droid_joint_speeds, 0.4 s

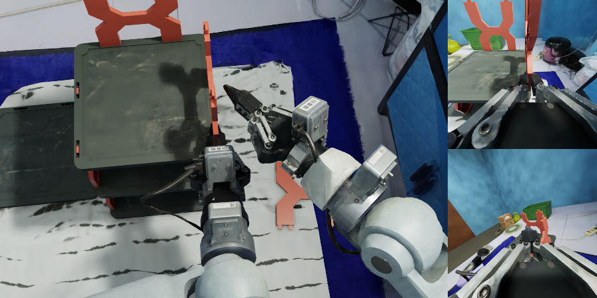R joints -69 66 4 127 36 -20 5, 463 31 509, 79 61 -5, 58 -77 -27, 0. L joints 36 -54 49 -117 -50 1 -77, 476 51 357, 95 -2 -32, -2 -100 1, 6. Camera 109 79 1188, 37 -4 -93, -12 -99 0

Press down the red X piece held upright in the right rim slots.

[0.11, 0.08, -0.06, -0.08, 0.01, -0.05, 0.01, 1.00, 0.00, 0.00, 0.00, 0.00, 0.00, 0.00, 0.00, 1.00]
